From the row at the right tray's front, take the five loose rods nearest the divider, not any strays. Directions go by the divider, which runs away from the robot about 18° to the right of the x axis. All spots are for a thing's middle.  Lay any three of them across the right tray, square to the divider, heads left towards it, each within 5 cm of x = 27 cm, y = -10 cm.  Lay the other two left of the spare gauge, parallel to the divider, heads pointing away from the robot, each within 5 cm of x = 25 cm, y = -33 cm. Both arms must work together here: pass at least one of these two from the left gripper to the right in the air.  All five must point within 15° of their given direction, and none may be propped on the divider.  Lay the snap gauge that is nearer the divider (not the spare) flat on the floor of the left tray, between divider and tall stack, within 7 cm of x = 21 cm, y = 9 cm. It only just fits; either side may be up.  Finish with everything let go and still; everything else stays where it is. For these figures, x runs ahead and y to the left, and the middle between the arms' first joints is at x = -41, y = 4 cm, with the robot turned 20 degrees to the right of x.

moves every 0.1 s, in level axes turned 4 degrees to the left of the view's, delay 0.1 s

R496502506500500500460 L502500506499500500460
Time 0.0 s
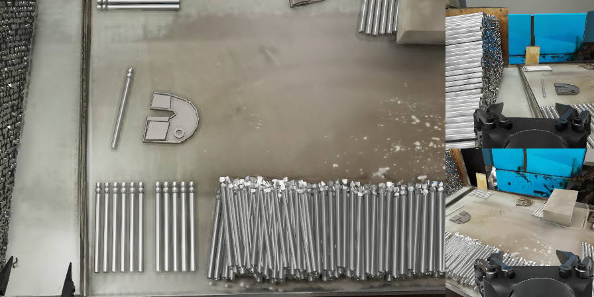C552 R613617292473559576594499534090e602583150 L446653300516527595599501483090e420601148

R492504512500500500460 L505501511499500500460
R477510526497501502460e521486514 L515502523492499501460e483531523
R466516537495503503468e533483524 L522506531484498501460e483552538
R450526540491503505480 L532501533479499501467
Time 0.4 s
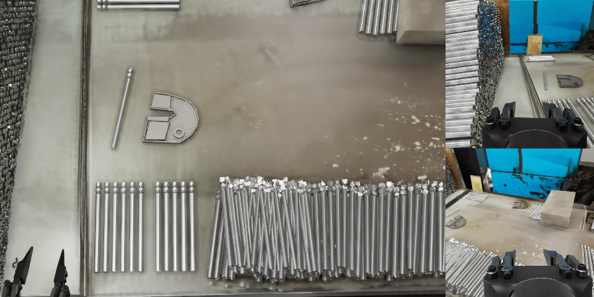C552 R610619300476560576595500530044e607581154 L449658305513538591599501486042e416609155

R443529542489504507489 L534503530474498502480
R437530541487504507500e556466567 L535505527471497502493e372536701
R434535536485505507500e553472582 L536521518461500508500e393521732
R431533533486504507500 L534536510451501513500e412476770
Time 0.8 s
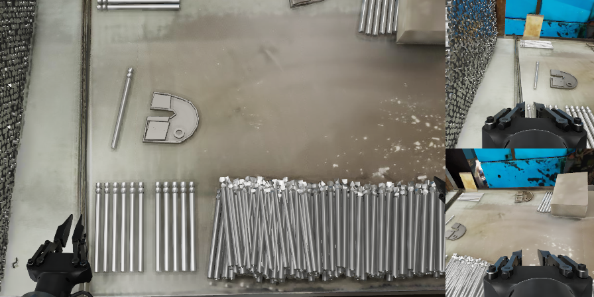C552 R591629317478568570598514517029e625573174 L461656317513556582599489491016e403630185

R430532531486504507500 L528546505443502519500e427413798
R428533527487504507500 L515554497440503524500e450380784
R428532525488504506500 L488565492438500532500e477371747
R432529518491501504500 L457564491446496537500e488375692
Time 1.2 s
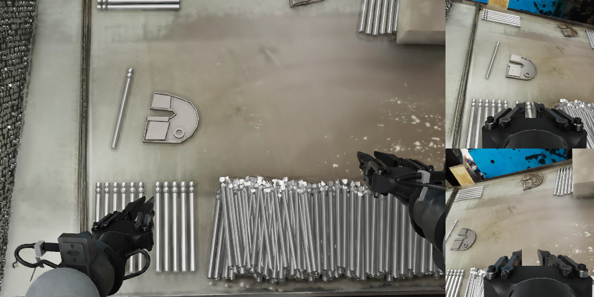C552 R570639329478576561597525504029e638569206 L487658322530569566595472485016e390634231

R438525515493500502500 L439553496458493537500e496388642
R455519507496499501500 L434533504473491531500e497405595
R469513503 L448513510487492521500e497432553
R487508499 L476501513499497508500
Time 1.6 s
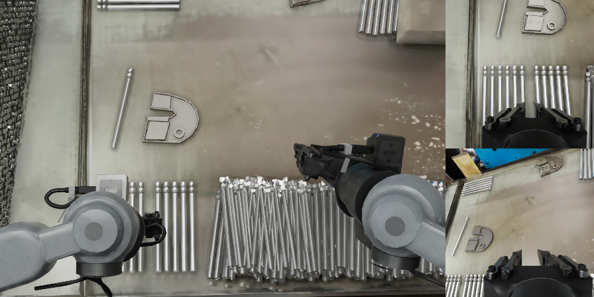C552 R547648336476580555595530498029e636568238 L480675318505596527600496494016e388606278

R496505498 L497501500
R500504498
R501504499
R501503499
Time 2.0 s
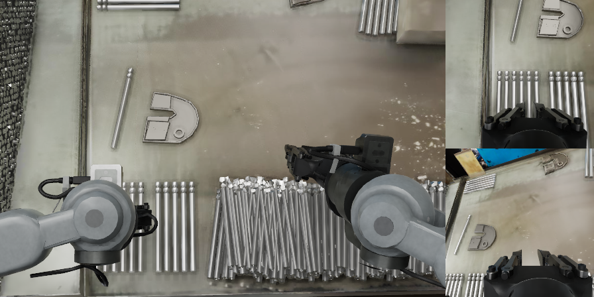C552 R544649336475580554595530499029e636568241 L477675320501597526600500496016e388600281

R501503498
R501503498
R501503498
R501503498
R501503498
R501503498
R500502499
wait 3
R499501500 L501505497
R497501500 L501510493500499500500
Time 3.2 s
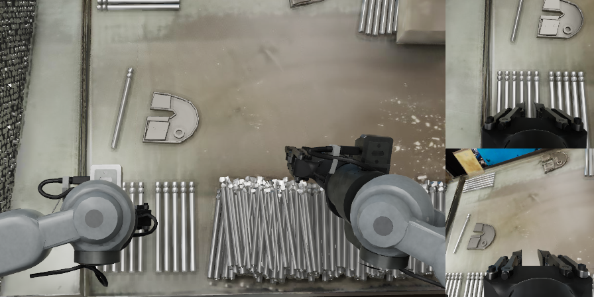C552 R544649335475580554595530499029e636568242 L477675320501596526600500495016e388599282

R493501500499500501500 L501513493e501492506
R489501501 L502512495e502487509
R484500503499500503500 L499509501
R480500504499499504500 L499509501
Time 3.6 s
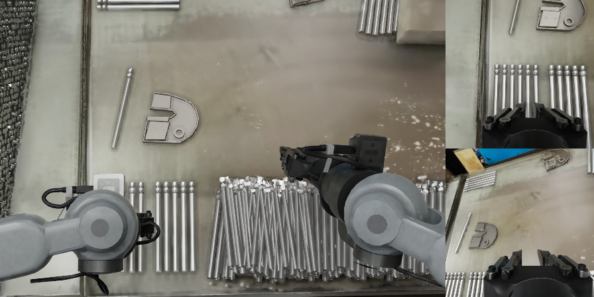C552 R542650336475581553595530498029e635568244 L478679317501597526600500496016e388597283

R475501507499499505500 L500506501500499500484
R472500509499499507500 L500503500499499500484e502486509
R468501511499498509500 L501494501500499500491e501480511
R467501513499499509500 L500488503500500500491
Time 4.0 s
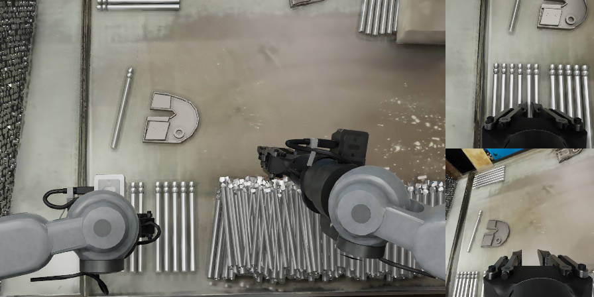C552 R534652337469580551593537498029e633569250 L478681318501597526600499497010e388595284

R467503514499499509500 L510476515500500494491
R465503514499498509500 L518467526500500489491
R470505514499499508500 L529467545501499484491e497485503
R471505514499499508500 L536474554501498480491e501493504
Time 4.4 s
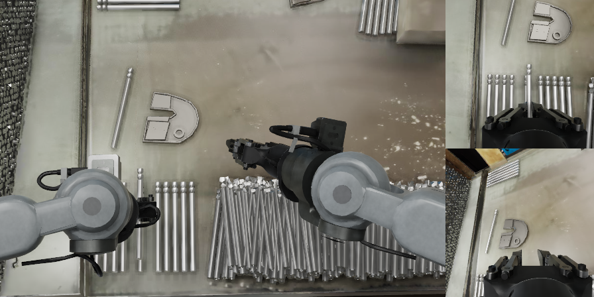C552 R522654341459577548588548499029e629571258 L482673321509597524600492496010e387590285

R476505513499499506500 L537482560501498480491
R480505512500500505500 L537488560500498480491
R484503511500500504500 L535495553499498483491
R488504508 L530498548500497486491e519517509
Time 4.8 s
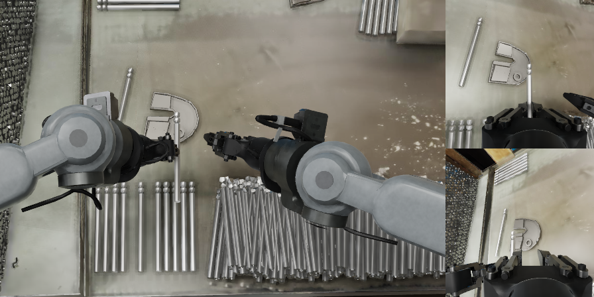C552 R512658345452574546583555498029e625575265 L500664345539589524592460496010e390590288

R492501508 L521500533500498491491e516513507
R493498506 L513501521499499495491
R496496505 L505500511
R497495504 L502499505
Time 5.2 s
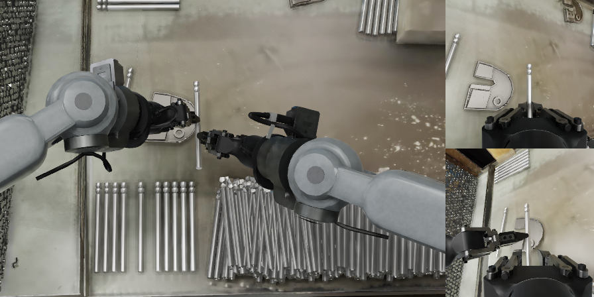C552 R510660347451574545583556498029e623576268 L508664356549584524587450498010e395593291

R498495504 L500499503
R498495504 L501499502
R499496503 L501499502
R499497502 L501499502
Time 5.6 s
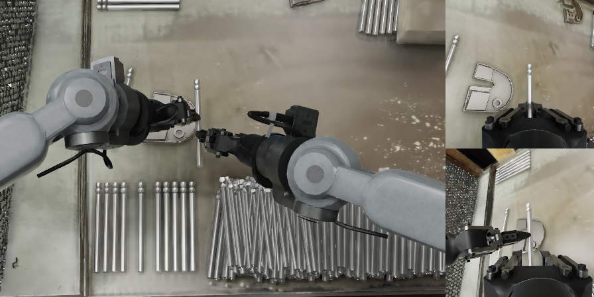C552 R509660347451574546583556498029e623576268 L508664356549584524587450498010e396593291

R499498501 L501499502
L501499501
L501499501
L501499501
L501499501
L501499501
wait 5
R498506503
R495513506
R494518507
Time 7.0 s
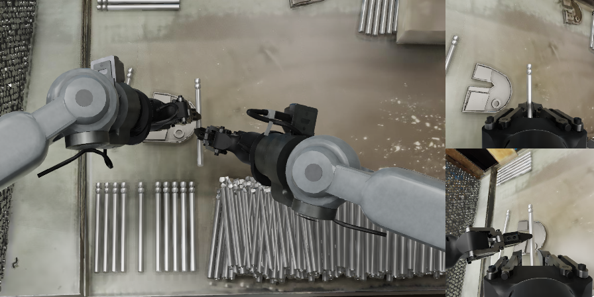C552 R509660348451574546583556498029e623576268 L508664357549584524587450498010e396594291

R493520506
R497515502499499500472
R499510497499499499472 Le500495502
R501506496499500499481 Le500495502
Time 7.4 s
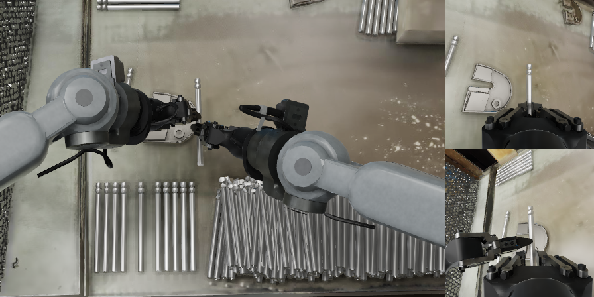C552 R507664352450573547582557499015e620579272 L508664357549584525587450498010e396593291

R498503495500499500491
R498503495500499500491
R498503495499499500491
R498504495 L500500500500500500514
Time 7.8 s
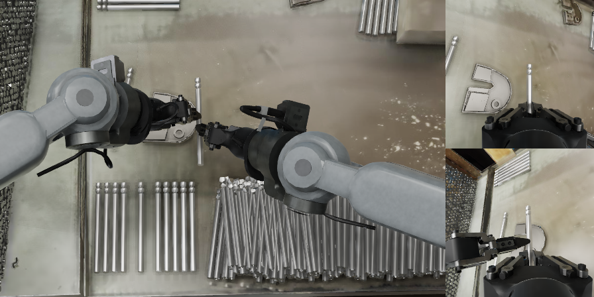C552 R507665352451573547583556498010e620579272 L508664357549584525587450498010e396592292

R498503495 L500500500500500500509
R498503496 L500499500501500500507
R500503497
R500503497
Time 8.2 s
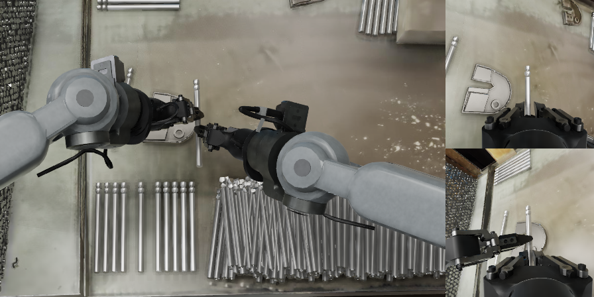C552 R507665352451573547583556498010e620579272 L508664357549583525586450498018e396592292

R500503497
R500503497 L495496497500500501500
R500503497 L491491494
R506503502 L478486480500500506500
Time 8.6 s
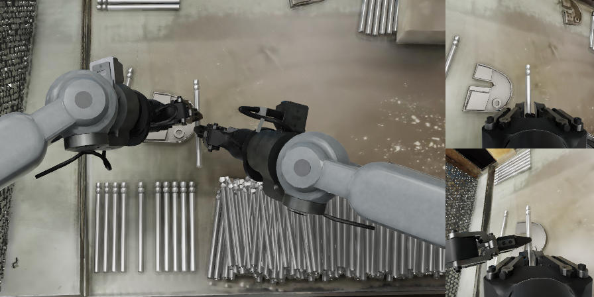C552 R507665351451573547582556499010e620579272 L507663356549584525587450498018e394591291

R513504506500499498491 L468485467500500511500
R529505524500501492491 L462492453501501516500
R539506537500501487491 L460502445501502519500
R543507552501501481491 L461514440500503521500
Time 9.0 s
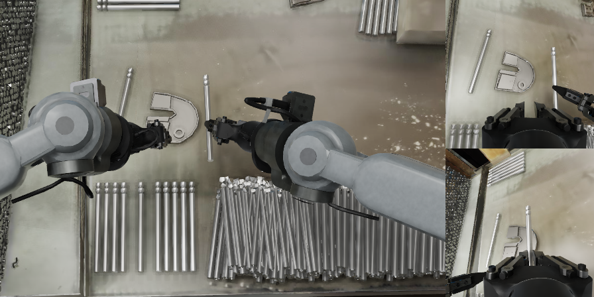C552 R513666356455577546586551499010e619577273 L492660343532591526594467499018e387587287

R544509558501500477491 L462520442500503521500e494504492
R540511562500500476491 L468527450500502518500e498508496
R538513563500500476491 L474533457499501514500
R531516558500500478491 L485528473499501509500
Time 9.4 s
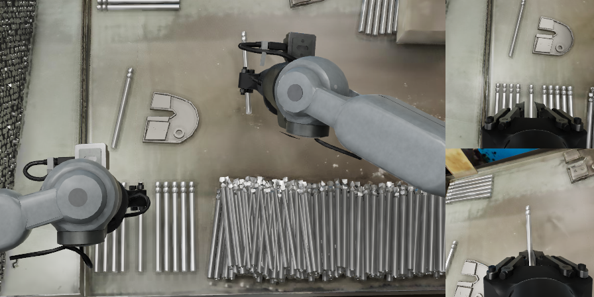C552 R529670375477586545597526498010e611574283 L478667325508596527600492498018e384587284

R525519552500500481491 L494522485499501504500
R514518535500500488491 L499511495e503491506
R507516521500500493491 L499505497e502485508
R503511507500500497491e487498507 L499499502
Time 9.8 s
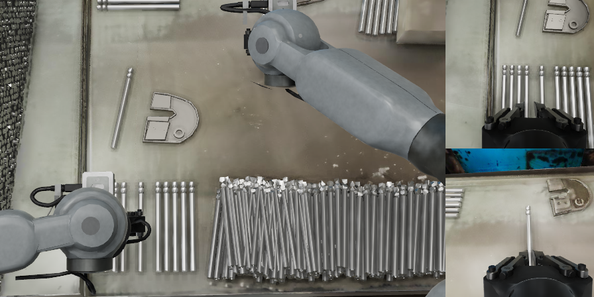C552 R540676395499589546600502498010e594574295 L475676317501597526600499497018e385588285

R502505502e494495503
R503501500
hold
R502501500
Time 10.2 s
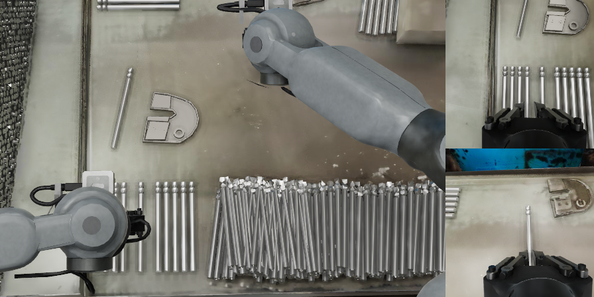C552 R540679397501589546600499498010e591573297 L474675318501597526600500497018e386585286

R502501500
R502501500
R502501500
R502501500
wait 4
R500504505 L500505500
R500508511 L500510500
R501510512 L500512499
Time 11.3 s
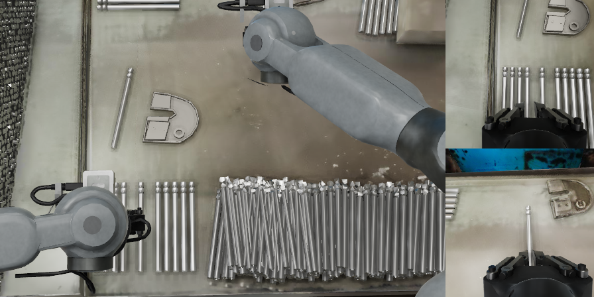C552 R540679398501589546600499498010e590574297 L474676318501596526600500497018e386585286

R501509512 L500511499e504495505
R500506510e487498506 L501509500e504492506
R500505508e488496506 L499508501
R501502505500499499514 L499505500500500500482
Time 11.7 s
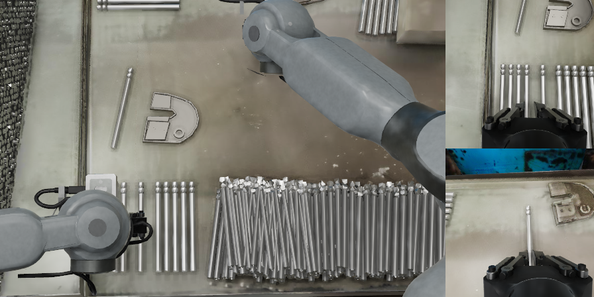C552 R540682403501589546600500498010e585575299 L475680318501597526600500497018e387585287

R501500502500499499507 L500502500500500500482
R501500500500500500505 L500500500500500500489
L500500500500500500491
L500500500500500500491
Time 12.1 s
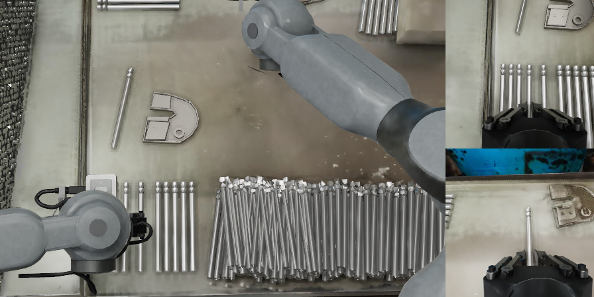C552 R540682404501589546600499499017e584574300 L475681318501597526600500497010e387585288

L500500499500500500491
R499494496 L501493501
R498487495 L502486502
R491473482500500506500 L513474515500501493491
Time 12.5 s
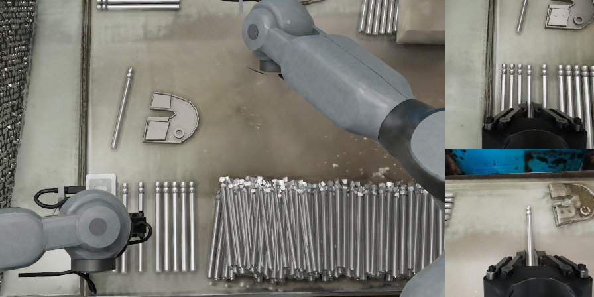C552 R540681403502589545600499498017e586573299 L474680318500597526600500497010e387584288

R485464469500500510500 L523466525500501488491e494483499
R479462454501500515511 L531467544501499483491e497491499
R475463446501500517511 L539474553501499480491
R473470438500500518509e549489463 L540483557500497480491
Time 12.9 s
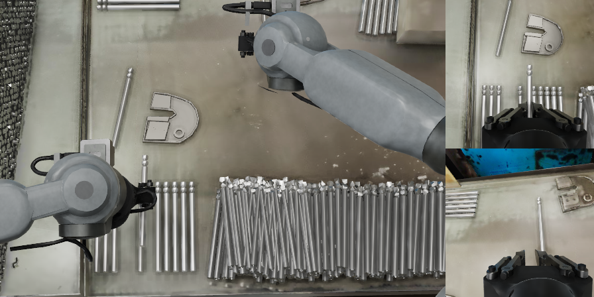C552 R533670389488588546599514498023e599567292 L486668329519595525598481496010e386580288

R472471439501500519500e545494462 L542489557500498480491
R470476437501499519500 L539494552500498482491e517523508
R470480436500500519500 L532497547499498486491e519525508
R469486443500500518500 L524499531499499491491
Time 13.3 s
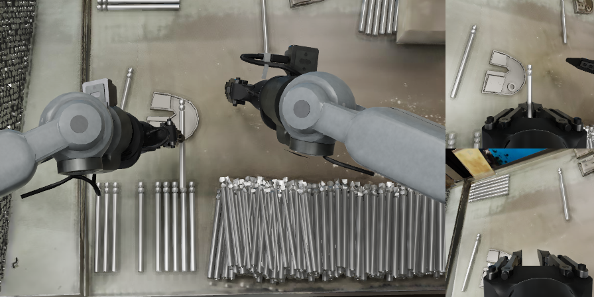C552 R523661368469583546594535499028e614565279 L501664348541587525591458497010e390585290

R469492449500500517500 L515499522500499495491
R477500469500500511500 L506501510
R483505485500499506500 L502500503
R491502498
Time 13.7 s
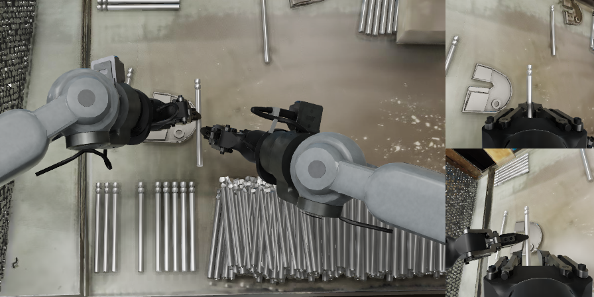C552 R511659348452575546584555498028e623569269 L508664357549584525587450498010e396589293

R495500499
R498497501
R498497502
R498497502
R498497501
R498497502
R499497502
R499497502
R498497502
R499497502
R499497502
R499497502
R496503505
R493509509
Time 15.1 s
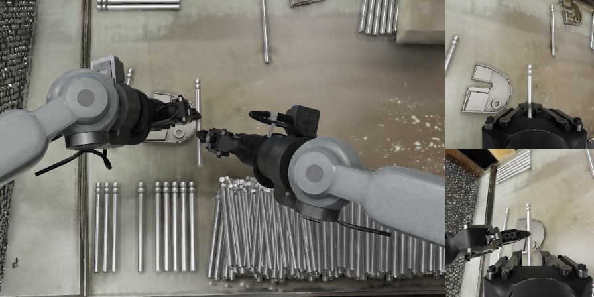C552 R510660347450574546583556499028e622571270 L508664357549584525587450498010e396589293

R491514510
R491515509
R494510505500500500472
R497504501500500499472
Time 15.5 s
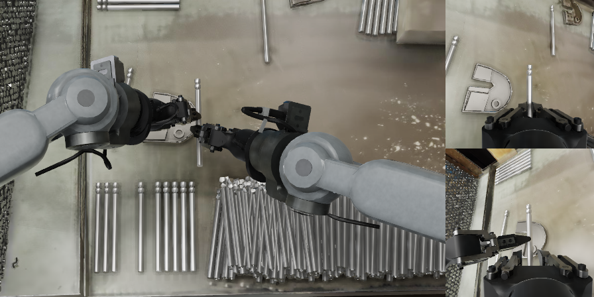C552 R507664351450573546582557499024e619573273 L508664357549584525587450498010e396589293

R499501500500500500481
R500501500500500500491
R500501500500500500491
R500500499500500500491
R500500499 L500500500500500500514
L500500500500500500509
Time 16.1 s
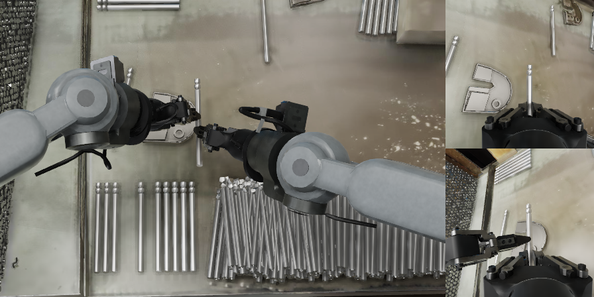C552 R507665351450573546582557499010e619573274 L508664357549584525587450498010e396589293

L500500500500500500507
hold
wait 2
L496495499501502501500
L493490497502503501500
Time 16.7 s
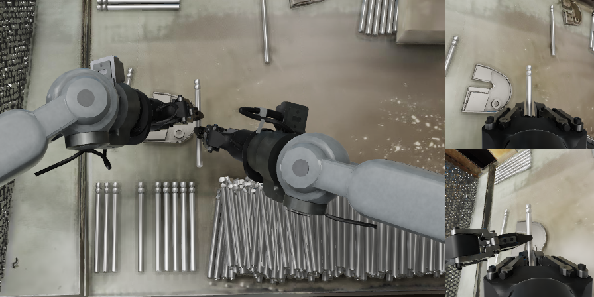C552 R506665351450573546582557499010e619573274 L508663357549584525587450498018e395589293

R506501505500500499491 L488488498505511502539
R511501509 L485490497508520503539
R523502525500500492491 L484496500510526504529
R532504537500500487491 L484501502511528504510e500450510
